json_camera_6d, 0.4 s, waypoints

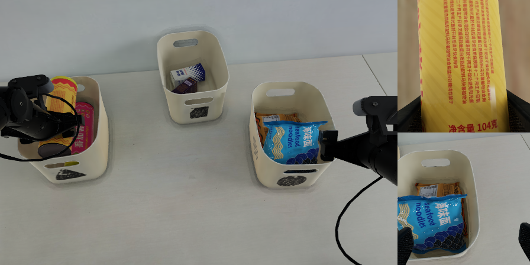R 291 8 579, 2 -26 97, 100 0 -2, 104. L -324 2 705, -2 23 97, 99 -16 6, 61. Camera 728, 0 -57 -82
{"right": {"position": [0.291, 0.008, 0.579], "rotation": [-0.005, -0.966, -0.257, 1.000, 0.000, -0.017], "gripper": 0.104}, "left": {"position": [-0.324, 0.002, 0.705], "rotation": [-0.165, -0.961, 0.223, 0.986, -0.156, 0.058], "gripper": 0.061}}

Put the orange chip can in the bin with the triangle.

{"right": {"position": [0.290, 0.007, 0.579], "rotation": [-0.001, -0.967, -0.256, 1.000, 0.002, -0.012], "gripper": 0.105}, "left": {"position": [-0.331, 0.009, 0.727], "rotation": [-0.167, -0.963, 0.213, 0.985, -0.156, 0.068], "gripper": 0.021}}
